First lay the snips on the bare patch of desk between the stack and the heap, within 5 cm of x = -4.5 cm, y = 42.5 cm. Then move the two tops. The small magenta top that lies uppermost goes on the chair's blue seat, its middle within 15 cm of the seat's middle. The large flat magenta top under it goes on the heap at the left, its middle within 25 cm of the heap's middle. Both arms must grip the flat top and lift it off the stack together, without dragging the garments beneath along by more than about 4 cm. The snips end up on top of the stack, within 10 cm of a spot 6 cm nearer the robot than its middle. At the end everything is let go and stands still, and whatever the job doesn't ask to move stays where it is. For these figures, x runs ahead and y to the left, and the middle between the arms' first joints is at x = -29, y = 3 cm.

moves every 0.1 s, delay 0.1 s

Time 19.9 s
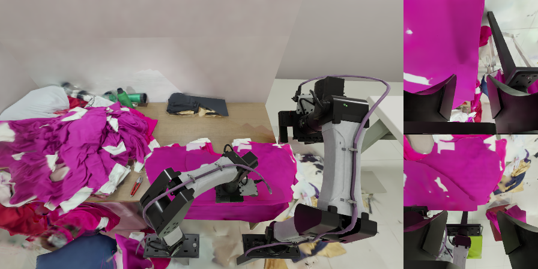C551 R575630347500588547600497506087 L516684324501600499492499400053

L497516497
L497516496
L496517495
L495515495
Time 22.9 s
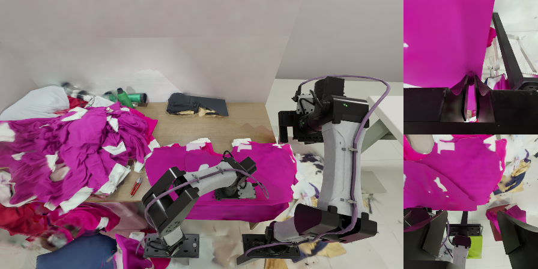C551 R575630347500588547600497506087 L515690325501600503492503400009

L498501492495500500493
L498501492495500500493
L499501492495500500493
L499501493496500500493
L499501493496500500493
L499501494497500500493
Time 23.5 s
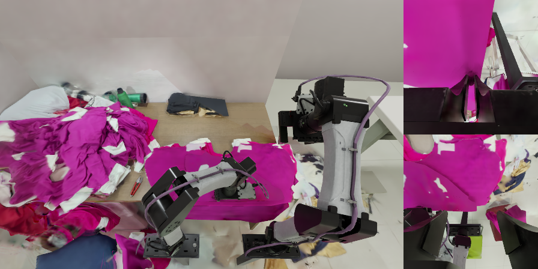C551 R575630347500588547600497506087 L515691325501600502492502400009

L499501494497500500493
L499501494497500500493
L499501494497500500493
L499501494497500500493
L499501495497500500493
L498501495497499500493
L498501495497500500493
L499501494497500500493
L498496496
L498491498499500500493
L496480502502500500493
L494468507505500500493
L490451515510500500493
L488436527516500499493
L484422540523500498493
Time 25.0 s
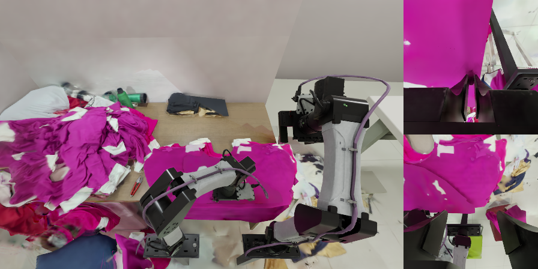C551 R575630347500588547600497506087 L513686323499600499492499400009

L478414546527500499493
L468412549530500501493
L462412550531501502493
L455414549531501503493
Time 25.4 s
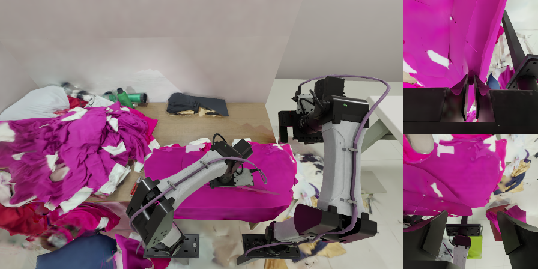C551 R575630347500588547600497506087 L508666331504599513493514401009

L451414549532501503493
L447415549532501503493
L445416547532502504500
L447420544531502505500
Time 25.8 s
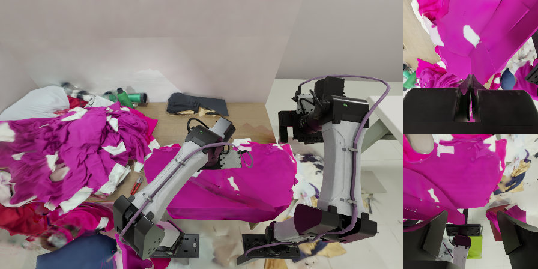C551 R575630347500588547600497506087 L495646342505595532495532405000

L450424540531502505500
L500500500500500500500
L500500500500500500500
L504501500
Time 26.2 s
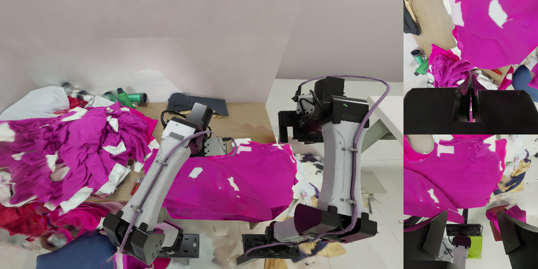C551 R575630347500588547600497506087 L486638347504592538494538408000

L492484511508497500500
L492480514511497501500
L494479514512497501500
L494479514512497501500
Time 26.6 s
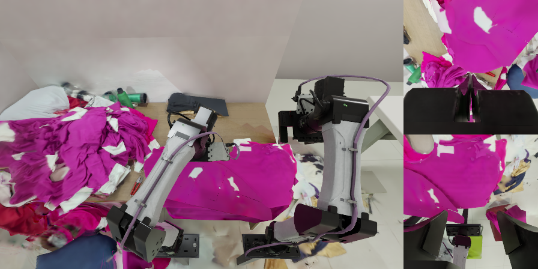C551 R575630347500588547600497506087 L487642345505595532493532406000

L494479515512497501500
L497485509510498501514
L499491503508499501507
L506507491503502501515
L510522480498503502509
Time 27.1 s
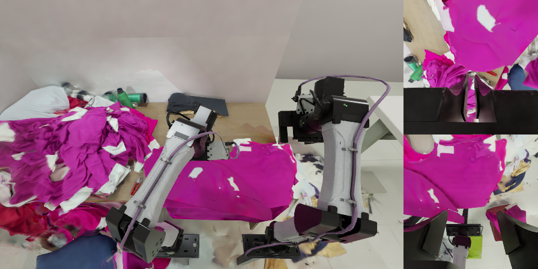C551 R575630347500588547600497506087 L487641345505594535493535407010

L516537469493505503524
L519543466491504503516
L520547467491504502521
L520549468491503501513
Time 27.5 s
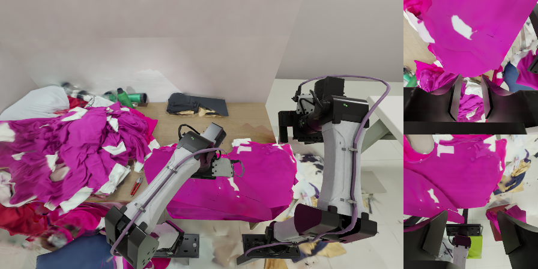C551 R575630347500588547600497506087 L492656334501598521483521404038

L519549473491503500513
L519547478492503499506
L517538486494502498505
L515531491495501498500
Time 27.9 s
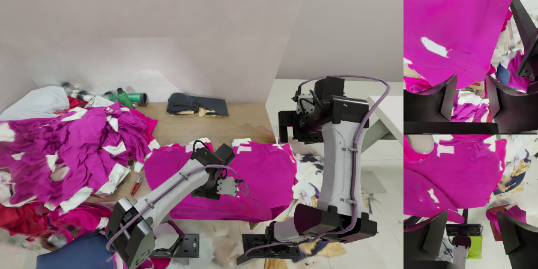C551 R575630347500588547600497506087 L496669326499599512478511403051

L512519496497500498500
L509512498
L506507498
L504507497
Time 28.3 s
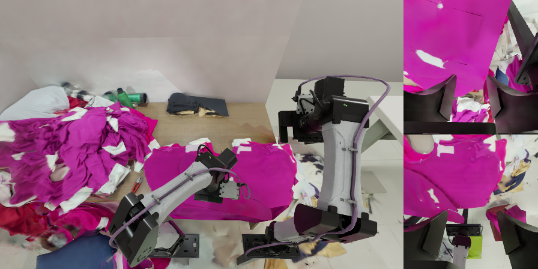C551 R575630347500588547600497506087 L498674326500600509478509403053

L503507496
L502506496
L502505496
L501503498
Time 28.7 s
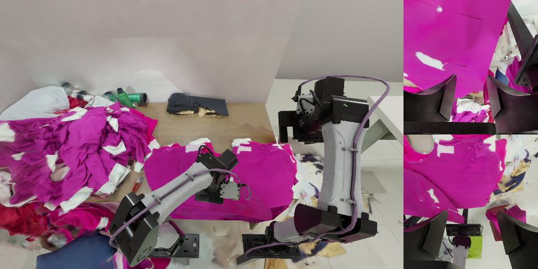C551 R575630347500588547600497506087 L499675325501600509477509403053

L501502499
hold
hold
hold
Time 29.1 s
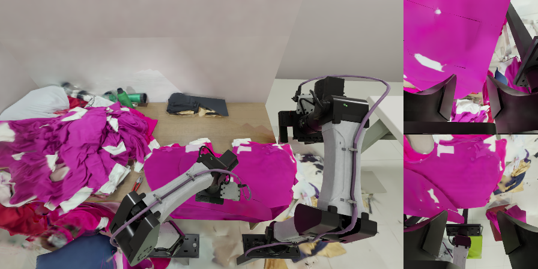C551 R575630347500588547600497506087 L499676325501600508478508403053

hold
L500504496499501500500
L501509492497502500500
L502517485495503500500
L503520483494503499500
L504518485495502499500
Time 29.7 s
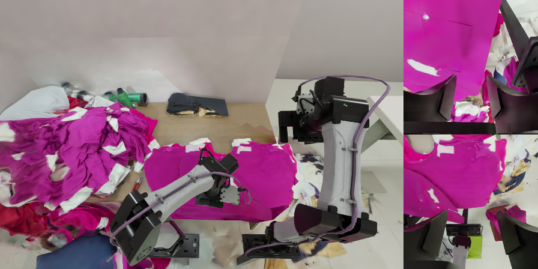C551 R575630347500588547600497506087 L499680322499600504475504403053

L505515490496501498500
L505514493498500498500
L504513495498500498500
L503510496
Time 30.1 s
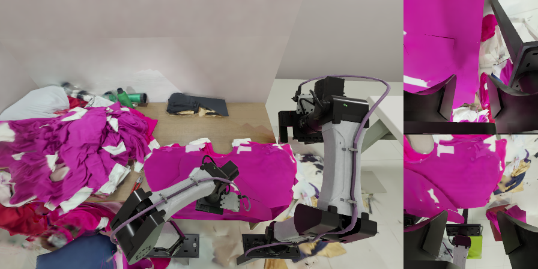C551 R575630347500588547600497506087 L500686318500600500473500404053

L503507499
L503507500
L502508500
L501508501
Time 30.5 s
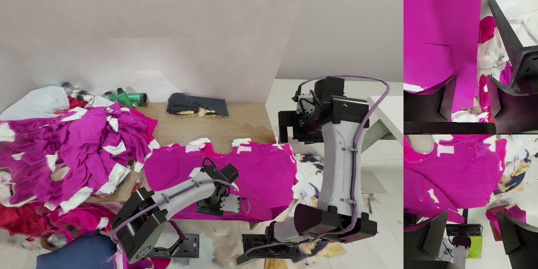C551 R575630347500588547600497506087 L500689317501600499473499404053

L501507501
L501506501
L501505501
L501504501
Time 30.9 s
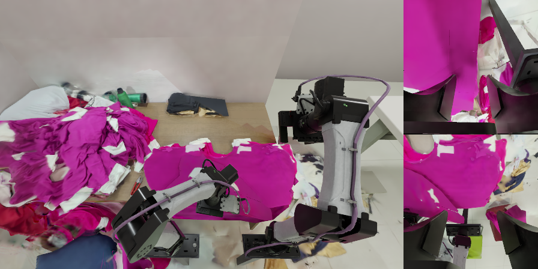C551 R575630347500588547600497506087 L500690317501600499473499404053

L501504500
L500504500
L500503500
L500503500
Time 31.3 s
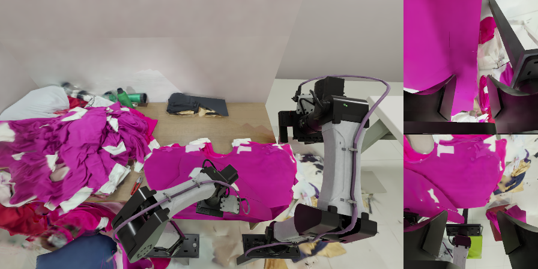C551 R575630347500588547600497506087 L500690317501600499474499404053

L500503500
L500503500
L500503500
L500502500
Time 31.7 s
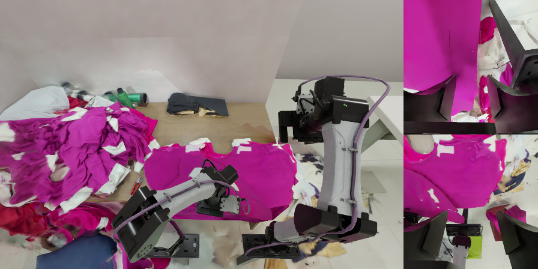C551 R575630347500588547600497506087 L500690317501600499474499404053

L500502499
L500502500
L500502500
L500502500
L500502500499500500460
L500503499499500500460
L499502497498500501464
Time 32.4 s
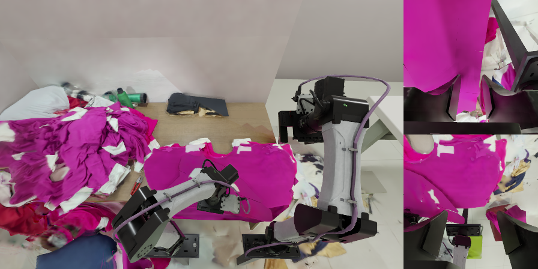C551 R575630347500588547600497506087 L501690318502600501474501404026

L497502496498500501485
L498500499500500501493
L499499500501501500493
L499498501501500500493
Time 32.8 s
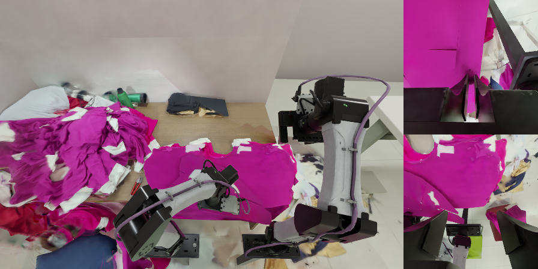C551 R575630347500588547600497506087 L501692317501600498474499404009

L499498501
L499498501
hold
hold
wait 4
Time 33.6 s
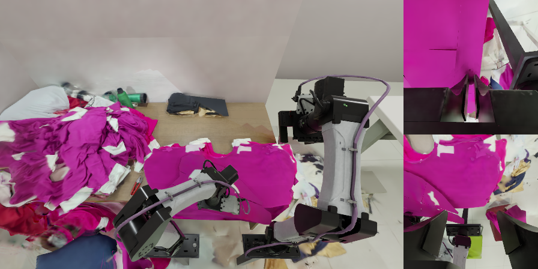C551 R575630347500588547600497506087 L501692317501600499474499404009

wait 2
L500497501
L500494501
L501487503
L501481504
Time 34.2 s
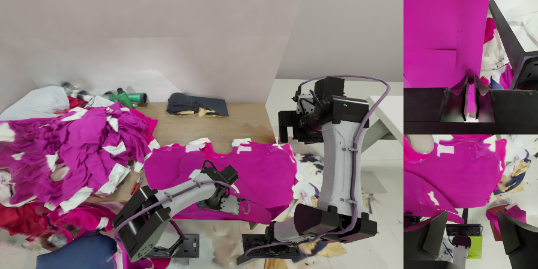C551 R575630347500588547600497506087 L500691317501600499474499404009

L502470507
L503463510501501500493
L503457513502501499493
L502455513
